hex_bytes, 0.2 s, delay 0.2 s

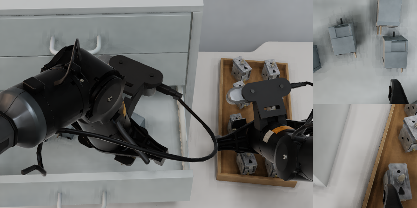R 166 693 475, -15 69 71, 98 -1 21, 41. L -46 597 367, 11 97 22, 88 1 -47, 32. Camera 765, 1 80 60, 100 -1 0

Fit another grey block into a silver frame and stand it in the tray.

7EE88F7DC81681F7FA94B800800800800800800AAF
